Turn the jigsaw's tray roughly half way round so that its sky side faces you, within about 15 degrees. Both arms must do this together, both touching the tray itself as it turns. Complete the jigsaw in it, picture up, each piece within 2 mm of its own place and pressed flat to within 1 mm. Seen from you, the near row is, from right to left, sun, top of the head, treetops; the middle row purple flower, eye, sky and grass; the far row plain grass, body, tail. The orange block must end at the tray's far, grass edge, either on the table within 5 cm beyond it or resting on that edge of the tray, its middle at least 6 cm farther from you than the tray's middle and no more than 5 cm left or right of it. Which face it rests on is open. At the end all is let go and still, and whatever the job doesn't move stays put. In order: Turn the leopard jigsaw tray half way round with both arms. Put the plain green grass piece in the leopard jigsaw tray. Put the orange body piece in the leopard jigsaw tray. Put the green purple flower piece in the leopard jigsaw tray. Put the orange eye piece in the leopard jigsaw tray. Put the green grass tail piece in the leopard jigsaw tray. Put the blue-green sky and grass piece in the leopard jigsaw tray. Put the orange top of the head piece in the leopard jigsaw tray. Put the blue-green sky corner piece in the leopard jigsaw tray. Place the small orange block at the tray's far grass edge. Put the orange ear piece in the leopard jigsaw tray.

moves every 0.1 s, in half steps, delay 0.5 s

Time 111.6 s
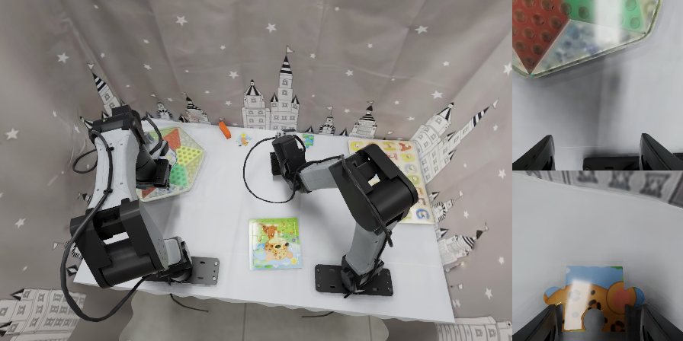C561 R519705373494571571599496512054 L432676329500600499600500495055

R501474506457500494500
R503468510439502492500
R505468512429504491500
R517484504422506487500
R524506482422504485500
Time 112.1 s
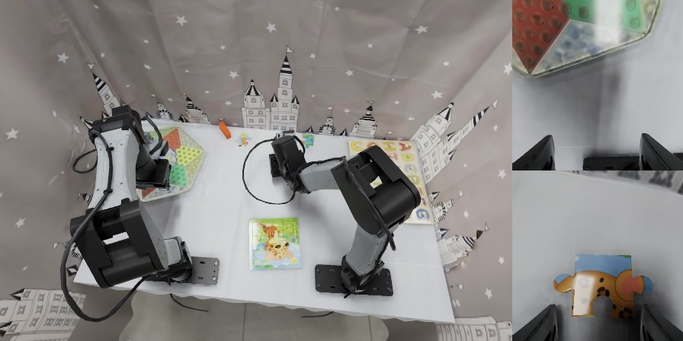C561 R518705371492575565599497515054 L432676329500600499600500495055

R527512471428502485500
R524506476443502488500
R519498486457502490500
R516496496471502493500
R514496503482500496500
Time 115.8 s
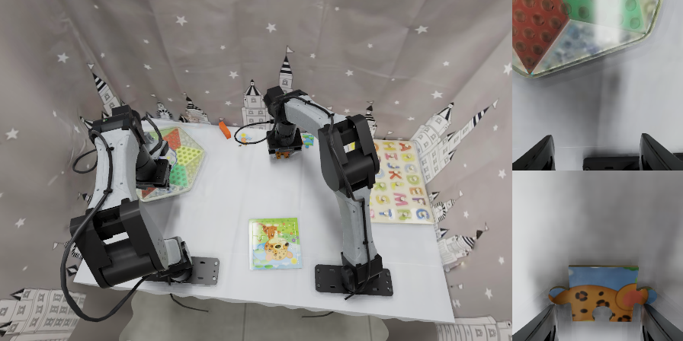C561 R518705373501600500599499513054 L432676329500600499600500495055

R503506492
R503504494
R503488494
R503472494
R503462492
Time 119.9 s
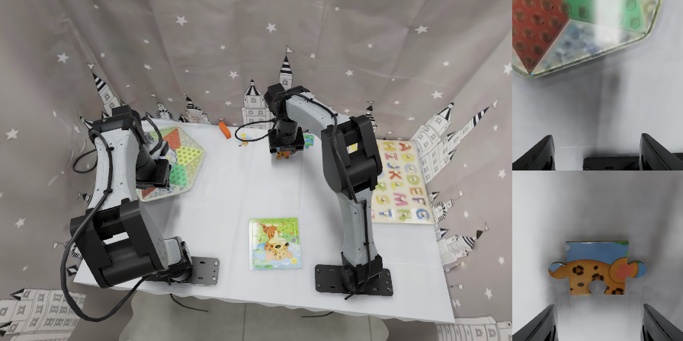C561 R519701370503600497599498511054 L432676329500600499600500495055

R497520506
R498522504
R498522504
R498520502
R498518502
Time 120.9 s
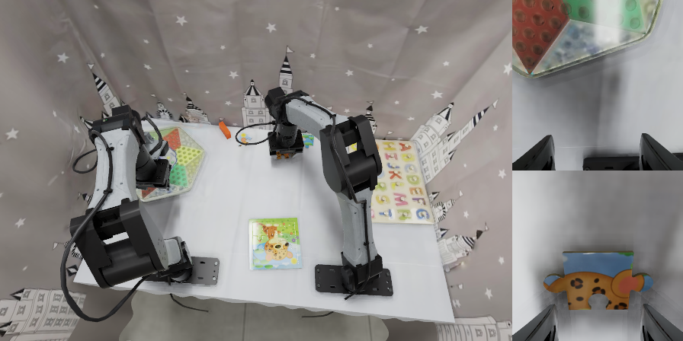C561 R519704371502600499599498511054 L432676329500600499600500495055

hold
hold
R498502502502500500480
R498502502500500500480
R500502500500500498489
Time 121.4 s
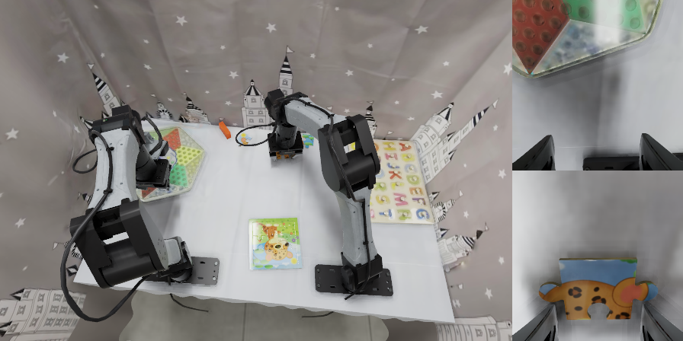C561 R519706371502600498599498511054 L432676329500600499600500495055

hold
hold
hold
R502486500500498498506
R502470498500494498500
R500442482500462500500
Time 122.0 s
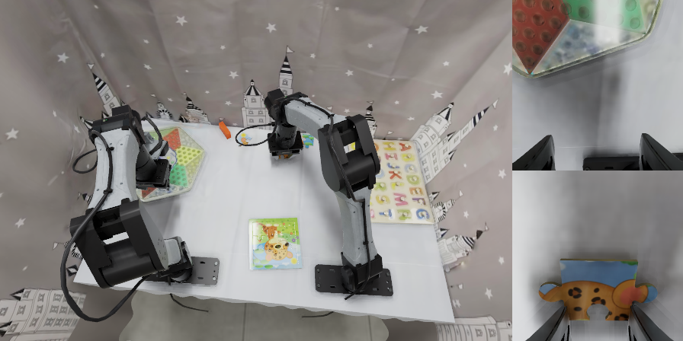C561 R519706371502600498599498511038 L432676329500600499600500495055

R497416468502430500500
R489414429502392502500
R478414396506368503500
R472436360504352504500
R469458352504346504500
R468472358505344506500
R467476365507346507500
R465476367507346509500
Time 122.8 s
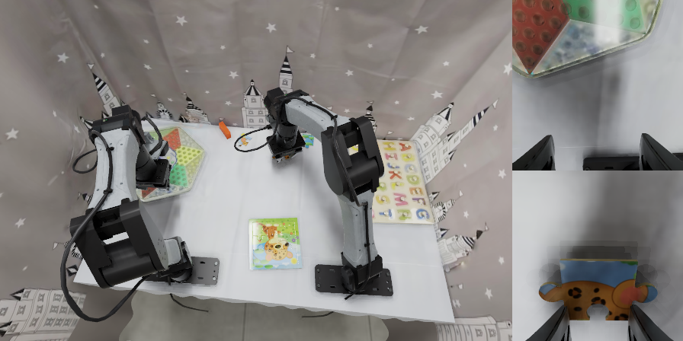C561 R518699363503600497587499548038 L432676329500600499600500495055

R465478365507346511500
R466480363505348512500
R468482360503348510500
R476490382503356510500
R485500403501362508500
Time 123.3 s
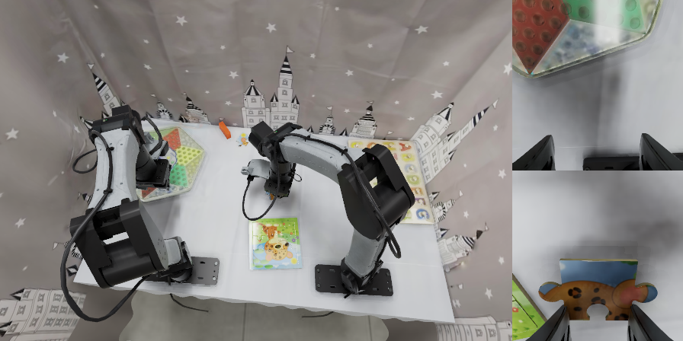C561 R512696332506600498511501599038 L432676329500600499600500495055

R498512438501380508500
R502518462501392506500
R502516476501408508500
R498512482501418510500
R497506486501434510500
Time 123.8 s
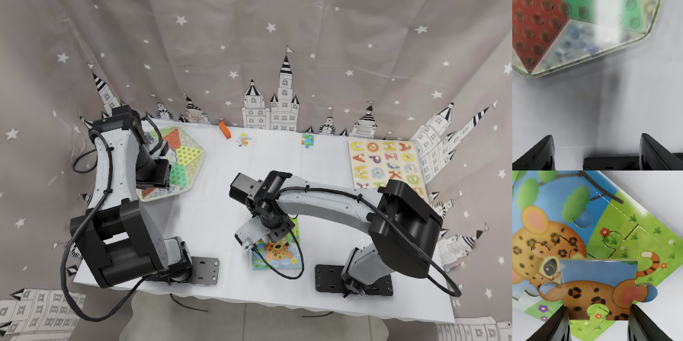C561 R505695305503600502425501566038 L432676329500600499600500495055

R497502488501444508500
R495496490501458508500
R497496490501468508500
R499494492501478506500
R499492492501484506500
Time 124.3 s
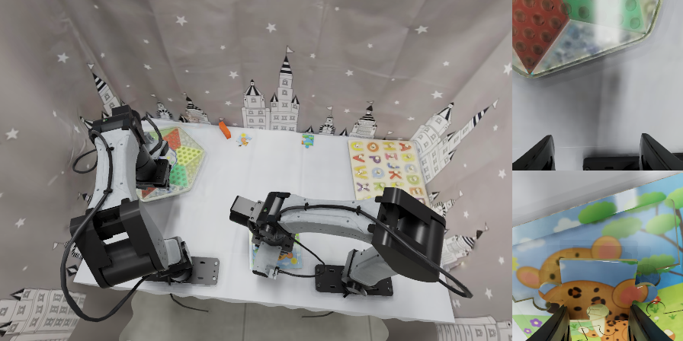C561 R506701299503600501402502518038 L432676329500600499600500495055

R499488494501490506500
R499488494500492504500
R501488494500494504500
R501488494500494504500
R501490494
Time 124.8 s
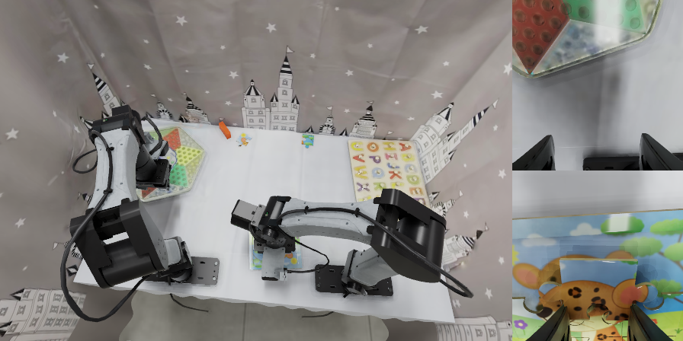C561 R506703298501600502400501500038 L432676329500600499600500495055

R503494494
R505500493
R506502495
R506500497
hold
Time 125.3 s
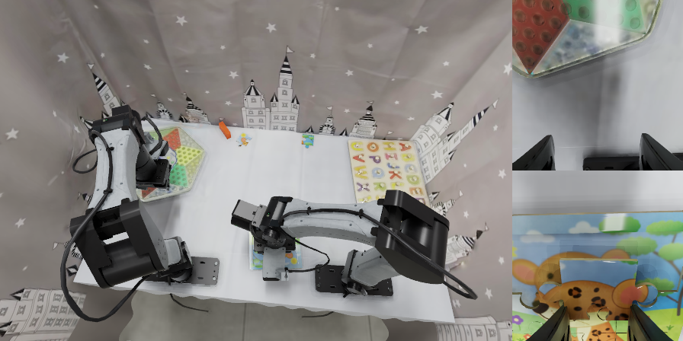C561 R505701298498600503400498497038 L432676329500600499600500495055

hold
hold
hold
hold
R502506498
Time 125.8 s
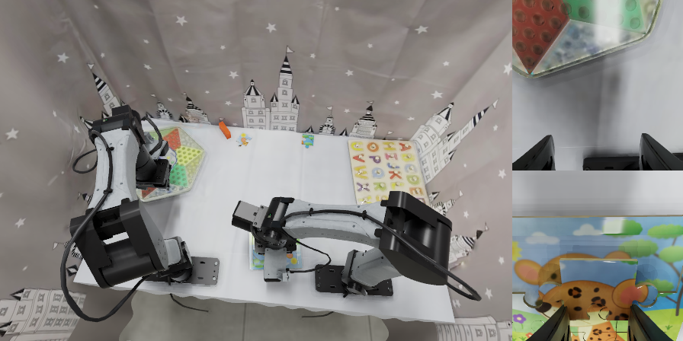C561 R505701298499600502400499496038 L432676329500600499600500495055

R504510496
R503516494500498500500
R498512496
R494510497
R493510495
R492508497
R490504499
R488500503503500506500
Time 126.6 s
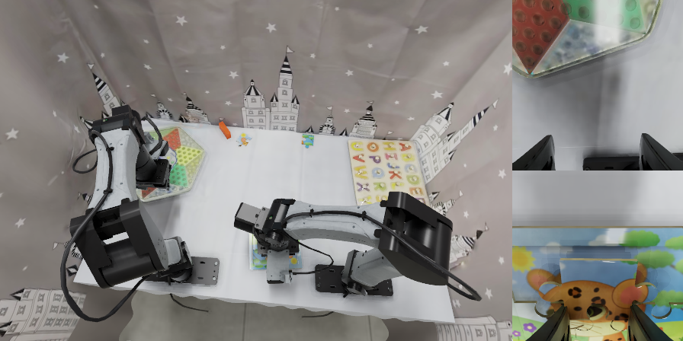C561 R508703296501600501400501496038 L432676329500600499600500495055

R488500503
R490500503
R490500503
R492500501
R494500501
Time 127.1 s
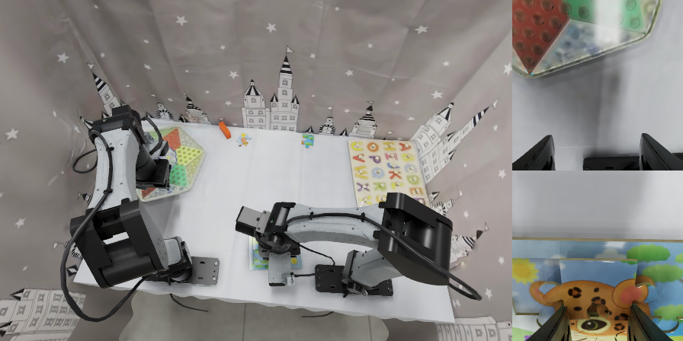C561 R508704295501600501400501495038 L432676329500600499600500495055

hold
hold
hold
hold
hold
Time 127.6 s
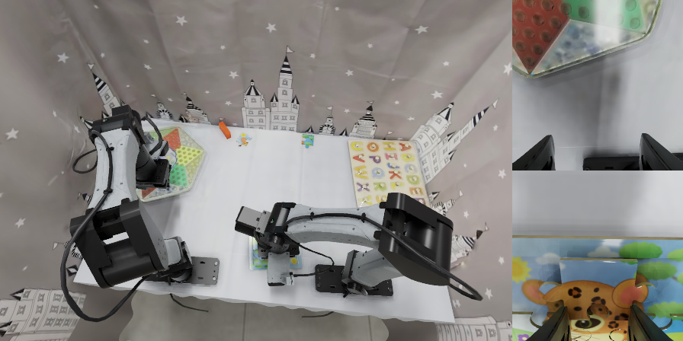C561 R507704295499600502400499494038 L432676329500600499600500495055

R503500506
R505500510500502500500
R505500510
R503500508
R502500502
R500500496
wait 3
